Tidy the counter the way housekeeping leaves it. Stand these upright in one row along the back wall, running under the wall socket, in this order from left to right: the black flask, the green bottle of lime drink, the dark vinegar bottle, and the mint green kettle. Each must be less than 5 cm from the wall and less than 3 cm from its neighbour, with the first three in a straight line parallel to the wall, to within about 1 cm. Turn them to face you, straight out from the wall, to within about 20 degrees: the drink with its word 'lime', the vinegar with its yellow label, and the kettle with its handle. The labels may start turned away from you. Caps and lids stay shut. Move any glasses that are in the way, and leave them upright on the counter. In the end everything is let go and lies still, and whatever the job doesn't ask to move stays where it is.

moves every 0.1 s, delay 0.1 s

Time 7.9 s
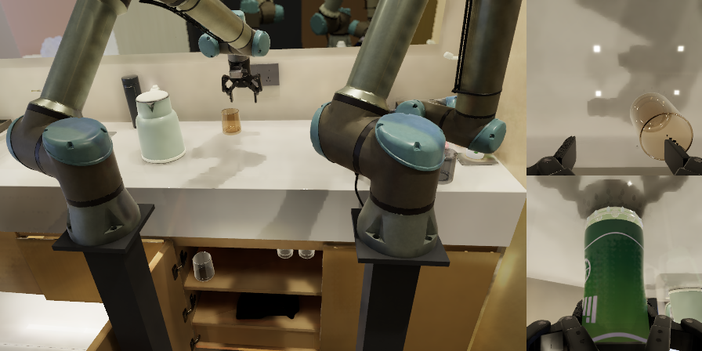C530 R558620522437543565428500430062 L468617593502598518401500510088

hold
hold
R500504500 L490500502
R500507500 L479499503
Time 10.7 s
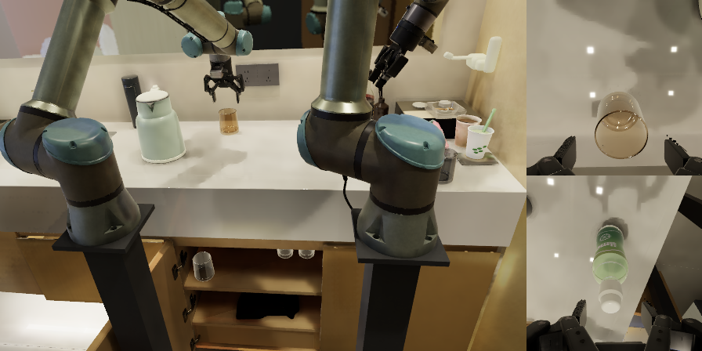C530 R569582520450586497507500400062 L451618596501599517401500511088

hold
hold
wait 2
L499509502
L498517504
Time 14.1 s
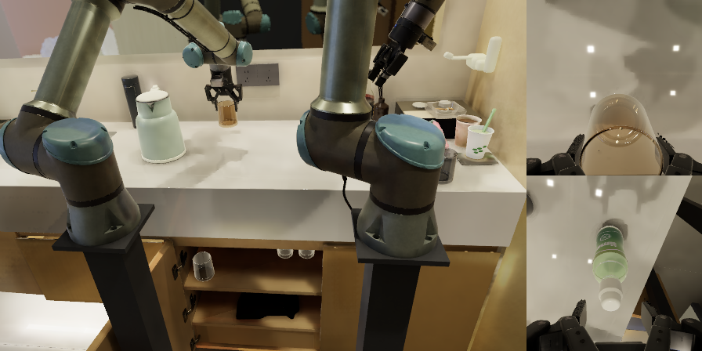C530 R569582519450587496507500400062 L449626599502599517401500511072

L459504517500492500490
L449507520500489501490
L437508526500486501490
L435509526500484501490
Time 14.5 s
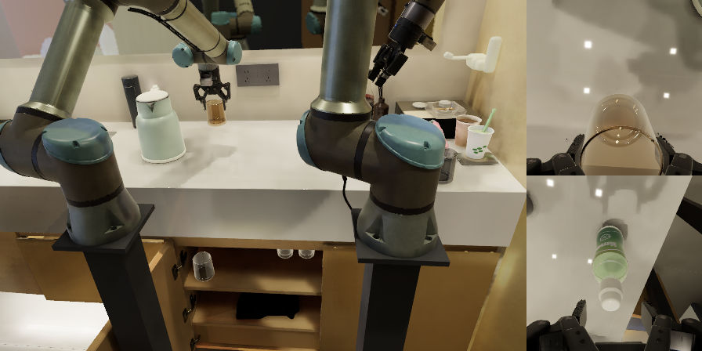C530 R569582519450587496507500400062 L432627606500598518400500498072

L435511527500484500490
L437511526500484500490
L448512522499489500490
L457511518499492500490
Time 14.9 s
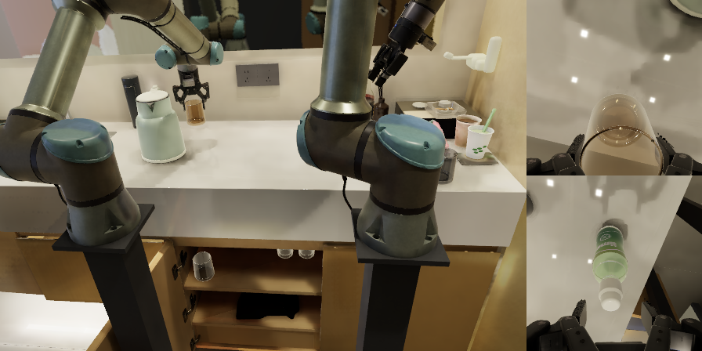C530 R569582519450587496507500400062 L409629616496598518402500479072

L474512511499496500490
L483511507
L494513501
L497513500
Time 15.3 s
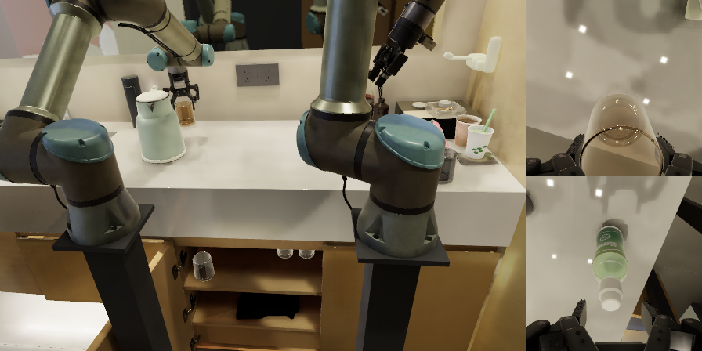C530 R569582519450587496507500400062 L402632619496598517403500475072

L500510499
L500507499
L500504499
L500504499
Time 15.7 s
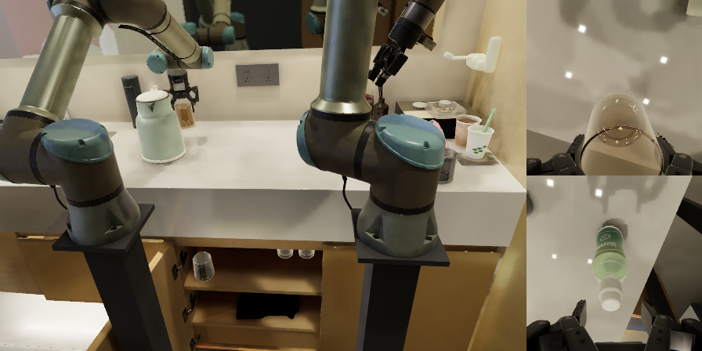C530 R569582519450587496507500400062 L402634619496598517403500475072

L500503499
L500502499
hold
hold
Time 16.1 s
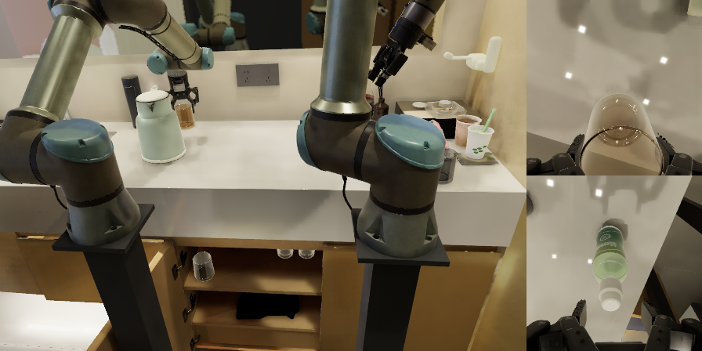C530 R569582519450587496507500400062 L402635619496599517403500475072

hold
R495509501 L500501500500500500516
R489518501 L500501500500500500516
R481532501 L500501500500500500516
R478538500 L500501500500500500513
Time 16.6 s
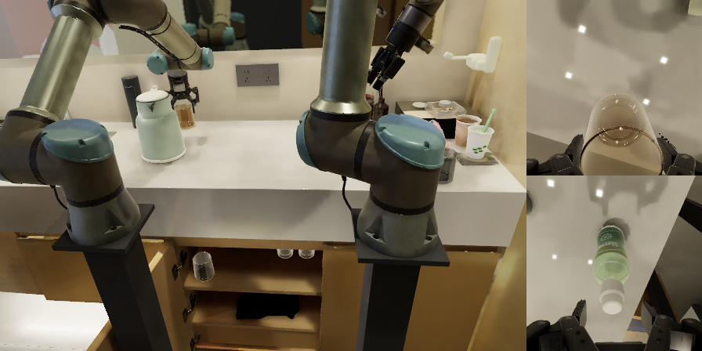C530 R566587520450587497507500400062 L402635619496599517403500475088

R479536499 L501485498
R483530499 L501471495
R488521499 L499460494500501500500
R491517499 L498461496
